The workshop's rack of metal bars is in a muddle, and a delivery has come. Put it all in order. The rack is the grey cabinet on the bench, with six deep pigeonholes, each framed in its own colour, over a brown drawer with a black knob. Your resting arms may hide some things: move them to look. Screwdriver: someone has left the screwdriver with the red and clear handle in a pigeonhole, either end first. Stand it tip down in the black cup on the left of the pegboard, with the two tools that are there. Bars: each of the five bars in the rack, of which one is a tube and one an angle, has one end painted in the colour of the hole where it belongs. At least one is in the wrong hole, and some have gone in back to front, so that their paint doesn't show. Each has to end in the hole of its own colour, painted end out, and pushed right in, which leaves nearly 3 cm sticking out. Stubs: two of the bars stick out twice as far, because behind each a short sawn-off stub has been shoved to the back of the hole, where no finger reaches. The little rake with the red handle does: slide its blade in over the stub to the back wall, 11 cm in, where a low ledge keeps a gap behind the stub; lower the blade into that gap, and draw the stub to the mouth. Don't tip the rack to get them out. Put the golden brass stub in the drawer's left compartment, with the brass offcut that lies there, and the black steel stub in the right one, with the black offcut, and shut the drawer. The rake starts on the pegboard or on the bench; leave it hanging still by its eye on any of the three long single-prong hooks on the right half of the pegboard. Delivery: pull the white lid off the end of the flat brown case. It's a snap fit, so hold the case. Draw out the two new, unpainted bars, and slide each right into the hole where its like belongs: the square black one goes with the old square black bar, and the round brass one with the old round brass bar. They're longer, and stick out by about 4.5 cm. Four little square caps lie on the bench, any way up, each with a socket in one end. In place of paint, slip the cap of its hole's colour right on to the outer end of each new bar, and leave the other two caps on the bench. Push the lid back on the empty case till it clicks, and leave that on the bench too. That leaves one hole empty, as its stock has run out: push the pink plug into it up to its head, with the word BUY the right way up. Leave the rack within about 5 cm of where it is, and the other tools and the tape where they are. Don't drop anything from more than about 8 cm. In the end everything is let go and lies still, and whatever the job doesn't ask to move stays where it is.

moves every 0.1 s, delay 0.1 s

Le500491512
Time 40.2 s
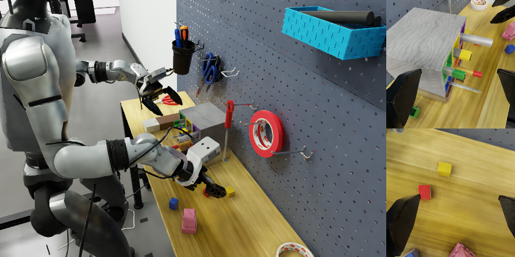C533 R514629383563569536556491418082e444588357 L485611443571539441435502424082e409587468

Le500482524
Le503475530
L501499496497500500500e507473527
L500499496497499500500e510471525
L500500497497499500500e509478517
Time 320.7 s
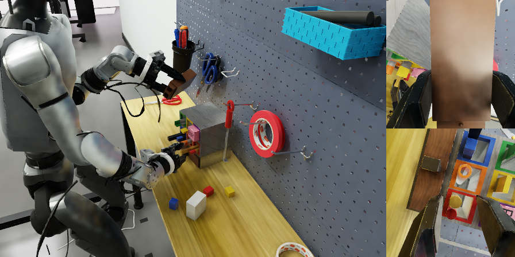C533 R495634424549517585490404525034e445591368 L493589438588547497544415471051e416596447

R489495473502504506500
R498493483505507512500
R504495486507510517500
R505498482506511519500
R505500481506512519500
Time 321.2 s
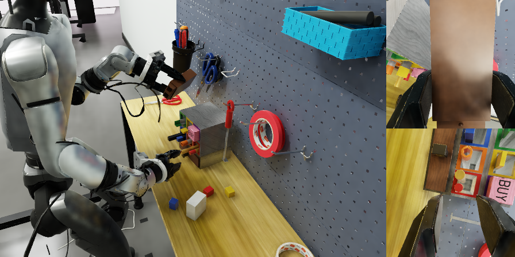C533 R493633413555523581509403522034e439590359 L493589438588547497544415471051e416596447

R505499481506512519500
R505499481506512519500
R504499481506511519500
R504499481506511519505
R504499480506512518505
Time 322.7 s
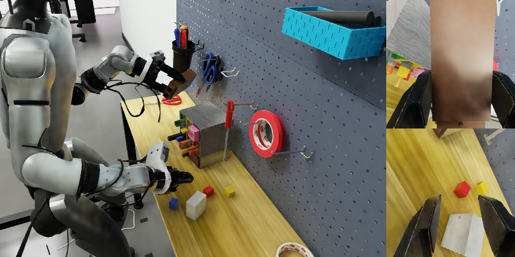C533 R497634390557557559580445475040e431588351 L493589438588547497544415471051e416596447

R502501479505512520500
R502500482506512519500
R505499478506512519500
R504499478505512519500
R503499484503508512500
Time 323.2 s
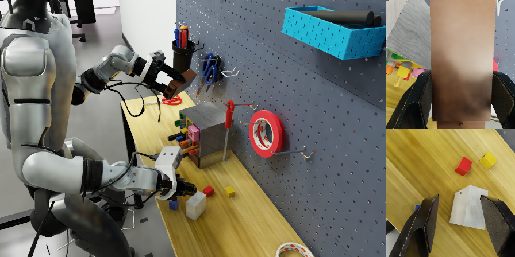C533 R498634382548568555587473458043e434586349 L493589438588547497544415471051e416596447

R502500484503508511500
R503499485503507511500
R503500484503508511500
R501500488501506508500
R501500489501505507500
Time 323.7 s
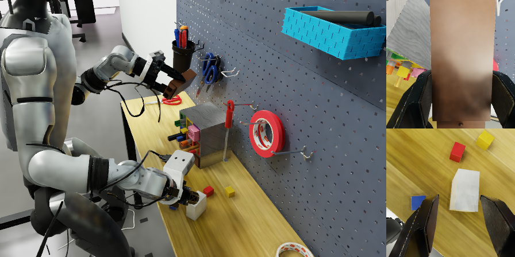C533 R498635378542573554585488448043e437585349 L493589438588547497544415471051e416596447

R503498488501505507500
R503498487502506508500
R502499486502506508500
R502499488501505507500
R502499491500504504500
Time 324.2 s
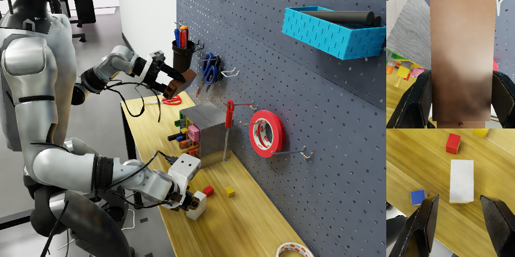C533 R499635375537576553582499443043e439584348 L493589438588547497544415471051e416596447

R502499494
R502498495
R502498495
R502498496
R502497496
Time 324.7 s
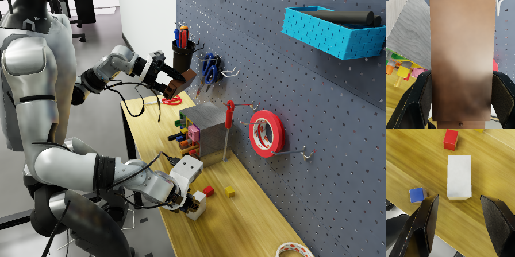C533 R499635374537577552581501442043e440584348 L493589438588547497544415471051e416596447

R502498496
R502498496
R502497496
R502497496
R502498496
R502497496
R502498496
R502498496
R502497496
R502497496
R502498496
R502498496
R502497496
R502497496
R502497496
R502497496
R502498496
R501498497
R500499498
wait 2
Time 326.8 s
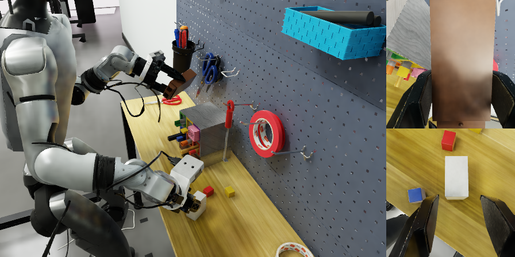C533 R499634374538577552581500441043e441584349 L493589438588547497544415471051e414596446

R500500498
R500500498
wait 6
R502510505500499500500 L500502500500501492490
R504520511 L499504499501502485490
R509527517 L499506500502502480490
R511530518 L501503499503502478490
R508523512 L501503499503502478490
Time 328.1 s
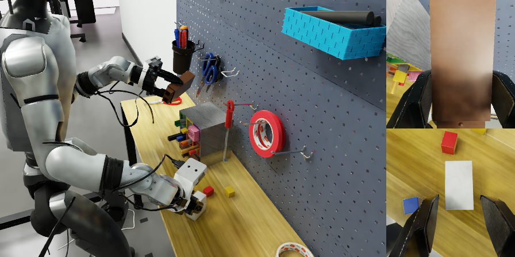C533 R502641379538576554581502441043e444585353 L492591438596529495526408470051e407596446

R502516507 L500503499503502478490
R500508503 L499504500502502478490
R501503504 L498504500502502478490
R501500504 L498505500502502478490
R500500504 L498506500503502479490
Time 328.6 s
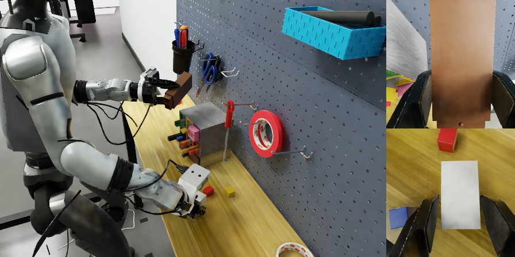C533 R503645379537577553580502441043e447586356 L492593438600496492494406467051e401595445

R500499505499497499472 L497507500503502479490
R500500504499498499472 L497506499503502479490
R499487504499498499483 L497506499502501479490
R499473504500498499489 L497507501502501479490
R494468517503497495489 L497506501502500486490
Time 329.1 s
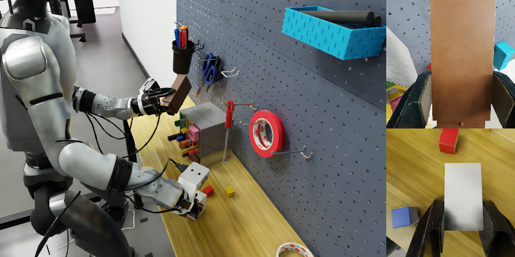C533 R502642379537577552581500442027e445586355 L491595437593465488462414466051e405596444

R490469529506497492489 L498505502501500494490
R488473533507497490490 L498501501
R489473535507497489490
R488474536507497488490
R486474537508497488490
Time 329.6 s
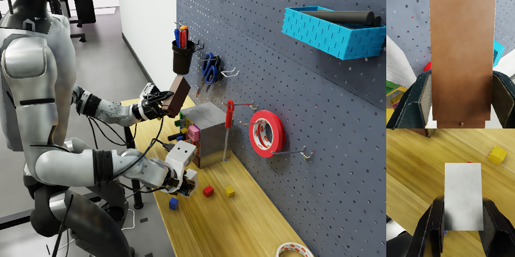C533 R497631391544567559583495444027e435588353 L490596437591460487458416465051e408596443

R485475537507497488490
R484476537507497488490e483503503
R483476537507496487490e484502503
R481476538507496488490
R481474541509496488490
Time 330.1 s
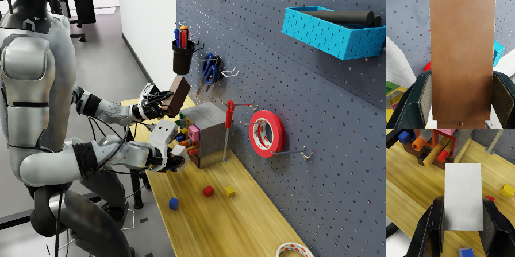C533 R490622405552553567583488446027e427590354 L490596437591460487458416465051e408596443

R483476537507496488490
R487482527505496491490
R489484523504497492490
R489486522505497493490
R488487522505498494490
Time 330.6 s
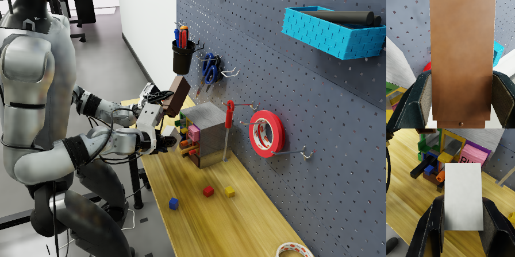C533 R485615415555542572583482447027e423591357 L490596437591460487458416465051e408596443

R490488519504498495490
R491489517503498495490
R492490515503498496490
R492491514503498496490
R492491513503498497490
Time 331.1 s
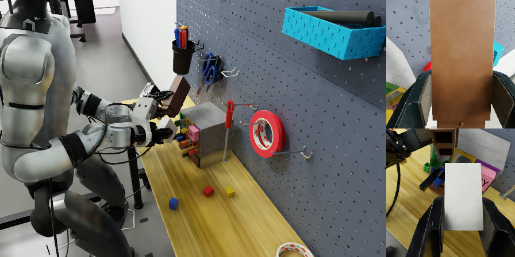C533 R483613420557537574582478448027e421592359 L490596437591460487458416465051e408596443

R492492513503498497490
R492492513504498497490
R494493511503498497490
R495495508502498498490
R496497506
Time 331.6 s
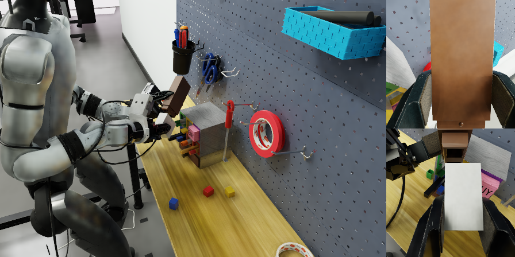C533 R482611422557534575582477448027e420592359 L490596437591460487458416465051e408596443

R496497506
R496497506
R496497506
R496496506
R496496506
R496497506
R496496506
R496496506
R496497506
R496497506
R496497506
R496496506
R496496506
R497497505
R497497505
R497497504
R497497504
R498497504
R498498504
R497498504
R497498504
R498498504
R498498504
R497498504
R497498504
R498497504
R498497504
R498497504
R497498504
R497497504
R498498503
R498498503
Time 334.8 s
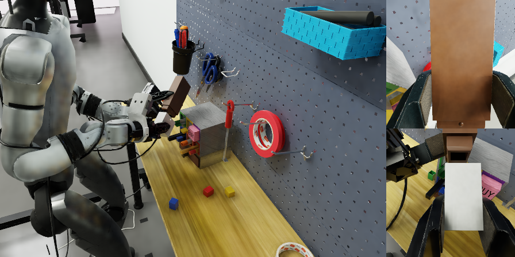C533 R481610423556533576583477449027e421592360 L490596437591460487458416465051e408596443

R498498502
R498498502
R499498502
R498499502
R498499502
R498499503
R498499502
R499499502
R499499502
R498499502
R498499503
R498499503
R498499502
R499499502
R499499502
R499499502
R498499502
R500498504
R501497506
R502496507
R502497506
R502496506
R502495507
R501494507501500499490 L500501499
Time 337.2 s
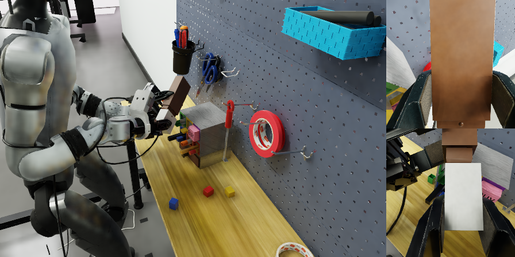C533 R482609425556533576583477449027e422593361 L490596437591460487458416465051e408596443

R501492507 L500501497500501501490
R501490508503499498490 L500502495500502502490
R501488509503499497490 L499503493500503502490
R500486511504498496490 L498505491501504502490
R500484512505498496490 L498506489501505502490
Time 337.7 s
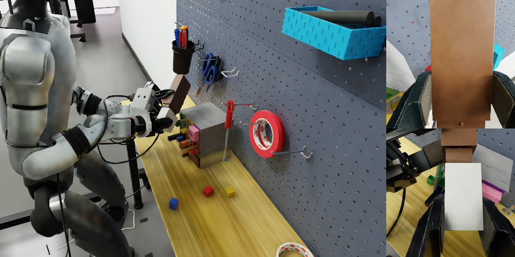C533 R483609426557534575582477448027e423593362 L490596438591460489459416464051e408596443

R500482513506497495490 L498507486501506503490
R501480514507497495490 L497508485500507503490
R501481513506497495490 L497508485500507503490
R500481512506497495490 L497507484500507503490
R500481512506497495490 L497508484499507503490
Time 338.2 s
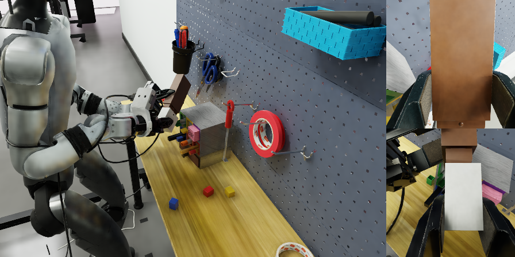C533 R483609426557534575582477448027e423593363 L491596439591460488459417463051e408596444

R500481512506497495490 L497508484499507503490
R500484510505498496490 L497506487499506502490
R500486509504498496490 L497505490499505502490
R500488508503498497490 L497504491499504501490
R500491507503498498490 L497503493499503501490
R500493505502499498490 L498502495499502501490
R500494505 L498502496
R500494504501499498490 L498502496499501500490
R500495504 L498501497
R499495504 L498502497
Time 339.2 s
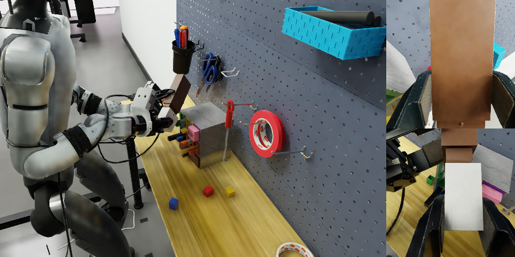C533 R483609426557534575582477448027e423593363 L491596439591460489459417464051e408596443

R499495504 L498502496
R499495504 L498502496
R499495504 L498502496
R500495504 L498502496
R500495504 L498502496
R499495504 L498502496
R499495504 L498502496
R500495504 L499502496
R500495504 L499502496
R500495504 L499502496
R500495504 L499502496
R500495504 L499502496
R498496501 L499502496
R497498499 L499501496
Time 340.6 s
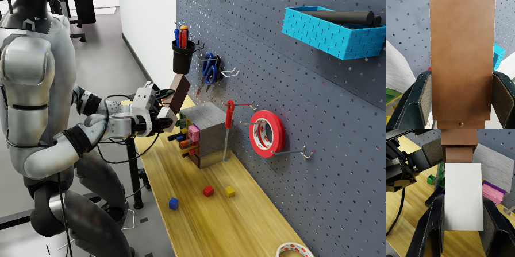C533 R483609426557534575582477448027e423593363 L490596439591459490459417463051e408596443

R496499498 L500501496
R495500497 L500500498
R495501496
R495502495
R497503496 L501499503
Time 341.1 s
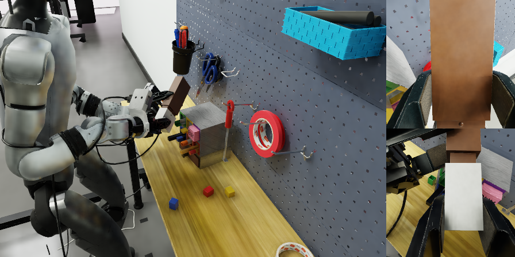C533 R481609425557531576582475448027e421593361 L490596436591460486458416466051e408596443

R498504496 L502498505
R498504497 L502499506
R498504497 L502499506
R498504497 L502499506
R498504497 L502499506
R498504497 L502499505
R498504497 L502499505
R498504498 L501499504
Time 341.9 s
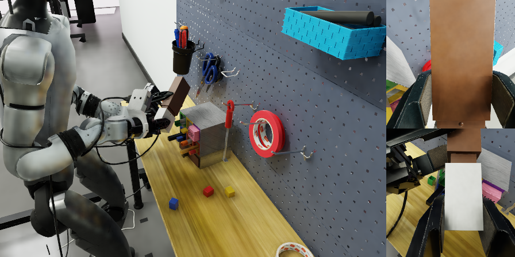C533 R481609425557531576582476448027e421592361 L490596437591460487458416465051e408596443

R500502499 L501499502
R500502499 L501499502
R500502499 L501499502
R500502499 L500499502
R500502499 L500499502
R500502498 L500499502
R500502499 L500499502
R500502499 L500499502
R501502499 L500498502
R501502499 L500498502
R502503498 L500498502
R504503497
R504503498
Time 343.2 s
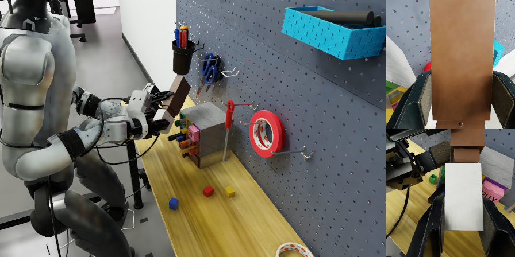C533 R481610425557532576582476448027e420592361 L490596437591460487458416465051e408596443

R503501499
hold
hold
hold
R501498500
R501497499
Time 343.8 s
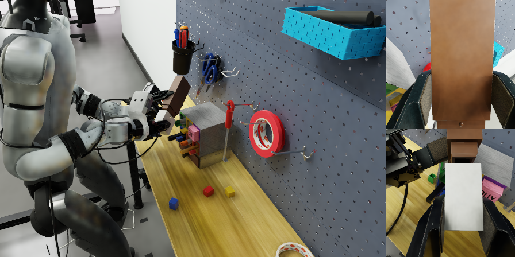C533 R481610424557532576582476448027e421592361 L490596437591460487458416465051e408596443

R501496501
R502496503
R502497504
R502497505
R502496506 L500501498500501501490
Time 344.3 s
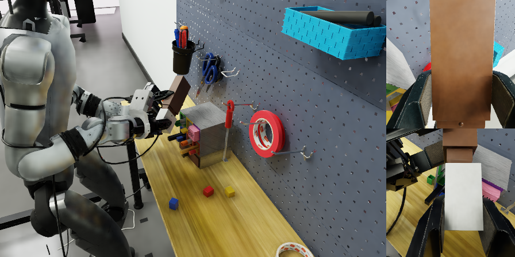C533 R482609425557532576582476448027e422593361 L490596437591460488458416465051e408596443

R501494506501499499490 L500502496
R501492507 L499503494500503501490
R501490507502499498490 L499504493500503501490
R502489507503499497490 L499505492500504502490
R502487508503499496490 L499505490500504502490
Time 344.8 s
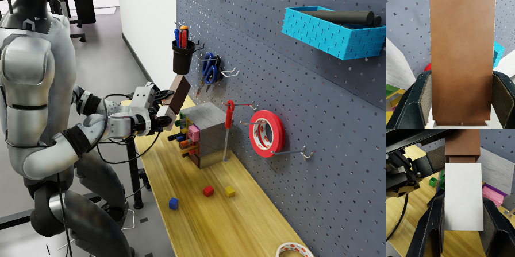C533 R482608427556533576583478449027e423593362 L490596437591460488458416465051e408596443

R502485509504498495490 L499505489500505502490
R502485509504498496490 L499506491501504502490
R502486508504499496490 L499506490500505503490
R501487507504499496490 L499507490500504503490
R501487507504499495490 L498507490500505503490
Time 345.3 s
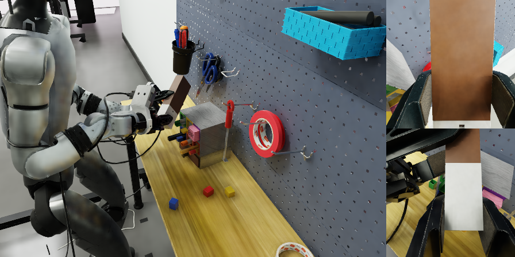C533 R483607427556532577583478449027e424593363 L490596437591460487458417464051e408596443

R501487507504499495490 L498507490500504503490
R501490505502499496490 L499505493499503502490
R501493504501499497490 L499504495499502502490
R501494503501500498490 L499504497499501501490
R501497501500500499490 L499503499
R501499500499500499490 L499502501499499501490
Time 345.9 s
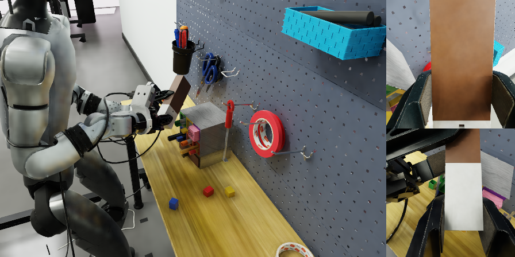C533 R483607427556532576583477449027e423593363 L490596437591460487458416465051e408596443

R501499500 L499501501
R500500500499500499490 L500500502
R501500499 L500500501499499500490
hold
hold
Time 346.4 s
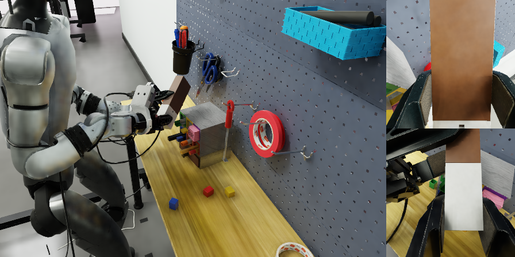C533 R483607427556532577583477449027e423593363 L490596437591461488459416465051e408596443

hold
hold
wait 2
R501500500499501500518
R501500500500501500518
R500501500500500500513
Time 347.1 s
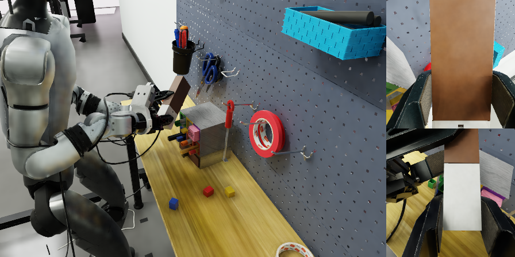C533 R483607427557532576582476449042e424593363 L490596437591460488459416465051e408596443

hold
hold
R499502500
R499502500
R490496489
R482492477
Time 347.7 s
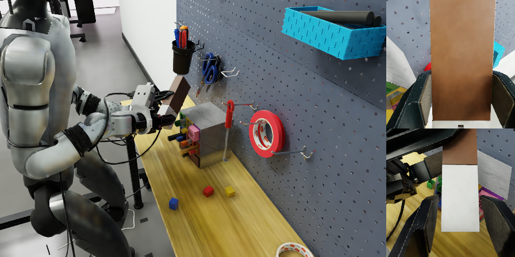C533 R482607426557532576582476449043e422593362 L490596437591460488459416465051e407596443

R483489479
R492490491 L498505507505500506490
R498494499 L496511514509500513490
R499498500 L495513517511501517490
R500499499 L495512517512501518490
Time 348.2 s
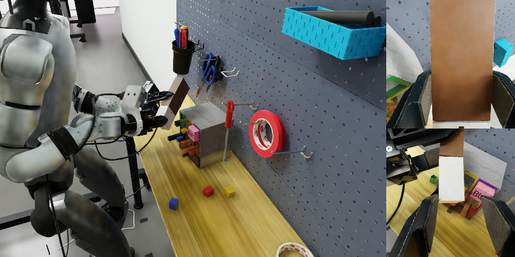C533 R478605422555532577583476450044e418591358 L489599440595472485469414459051e404595447

R501499498 L494515519512500520490
R502499497 L493516523513498520490
L494511519512500518490
L495512521512499518490
L494513522512499518490
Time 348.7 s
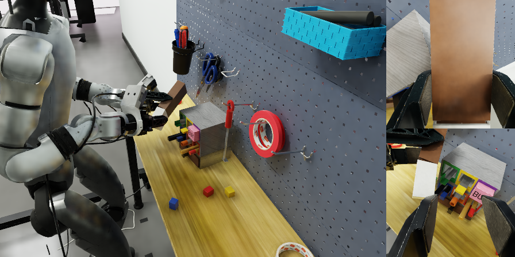C533 R478604421556532576583476449045e418591358 L486607448598506482494418443051e398592456

L494512523511498518490
L494513524511498518490
L495514524511499519490
L496516525512499519490
L497515525512499518490
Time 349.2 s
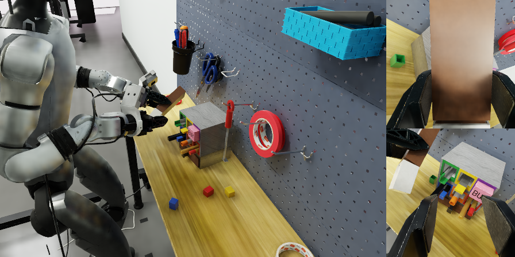C533 R478604421557532576582476449045e418591358 L483614456592537485516431429051e397587465

L498516526512498518490
L498518527512498518490
L499520529513497519490
L499522530513497519490
L499523529513498519490
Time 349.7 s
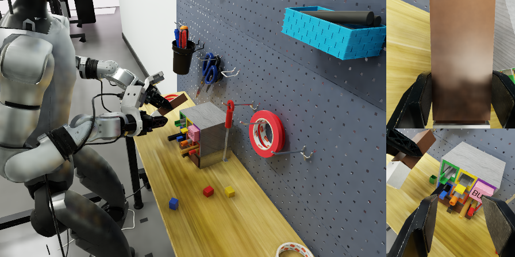C533 R478604421557532576582476449045e418591358 L483623465578562495533452418051e403584471

L498524530513498520490
L498524531513498520490
L498523531513497520490
L497523532513497520490
L497523533514497519490
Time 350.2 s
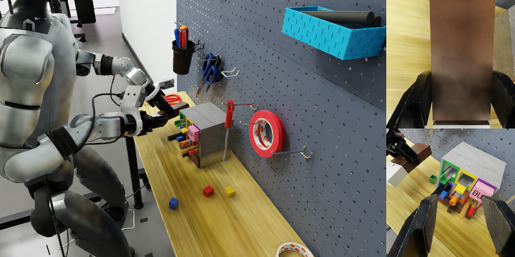C533 R478604421557532576582476449045e418591358 L483634474557582507542478412051e415583473

L496522532513498519490
L496520529512498517490
L496515526510497514490
L496513519507497508490
L498510514504498503490
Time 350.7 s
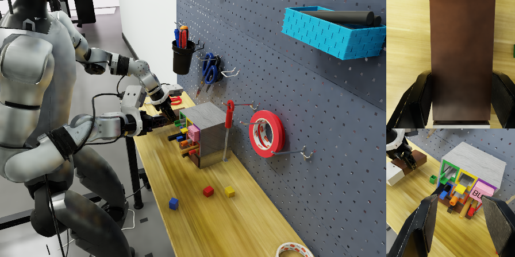C533 R478604421557532576582476449045e418591358 L482643481537591518545500411051e425582472

L500508511503498500490
L503504510503498498490
L504503510503498498490
L505502510502498498490
L503502510502498499490
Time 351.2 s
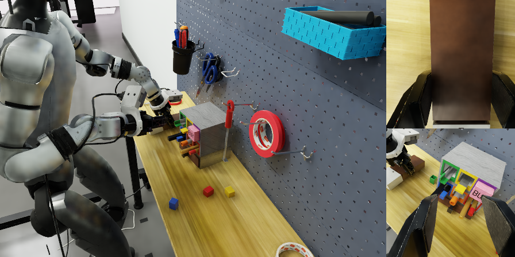C533 R478604421557532576582476449045e418591358 L481648482536591519545501411051e427582471

L503502510502498499490
L502500509502498500490
L501499508
L499499506
L499499506
